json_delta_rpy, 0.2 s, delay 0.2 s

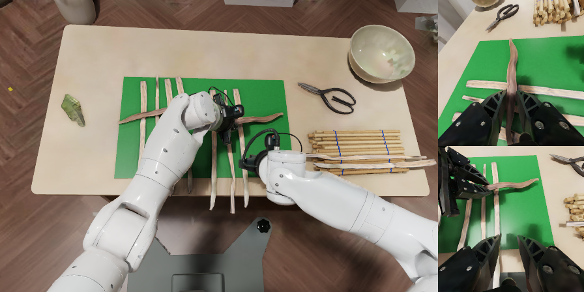R 432 -164 67, 43 1 -90, 2 -100 0, 30. L 563 -95 36, 31 -52 -79, -94 -25 -21, 15. Camera 150 11 890, 36 -7 -93, 3 -100 8

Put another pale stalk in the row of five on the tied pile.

{"right": {"position": {"x": -1.4, "y": 2.9, "z": -1.6}, "rotation": {"roll": 0.1, "pitch": 0.1, "yaw": 0.2}, "grip": 0.37}, "left": {"grip": 0.00}}
